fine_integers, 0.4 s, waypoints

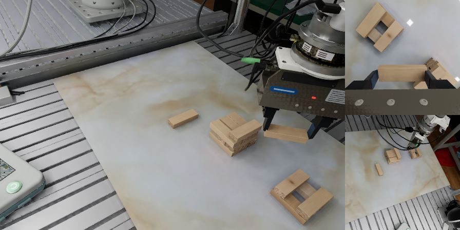R 452 148 112, -1 0 -100, 69 -72 0, 74. Camera 836 300 443, -46 -59 -67, -82 57 6
45202,14798,11207,-29112,-11763,95,7424

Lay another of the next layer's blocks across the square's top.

44007,23063,7461,-31436,-490,41,6880
